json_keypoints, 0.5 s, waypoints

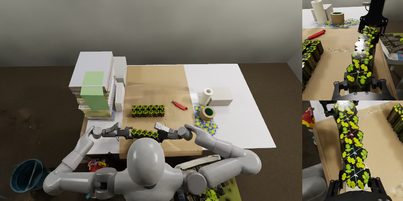R 313 -47 138, 21 68 -70, 96 -28 1, 44. L 341 111 139, 13 -94 -31, -99 -13 0, 43. Camera -98 -3 1229, 55 -1 -83, -1 -100 0
{"right": {"points": [287.8, -128.5, 222.2, 281.6, -37.8, 137.4, 343.5, -55.8, 138.2]}, "left": {"points": [326.3, 224.6, 175.5, 310.0, 107.2, 138.7, 372.8, 115.5, 139.0]}}

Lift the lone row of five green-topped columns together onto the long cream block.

{"right": {"points": [283.5, -137.8, 227.6, 263.7, -43.9, 142.4, 350.8, -68.8, 142.9]}, "left": {"points": [324.5, 237.1, 176.7, 293.6, 118.0, 140.5, 383.4, 129.3, 139.9]}}
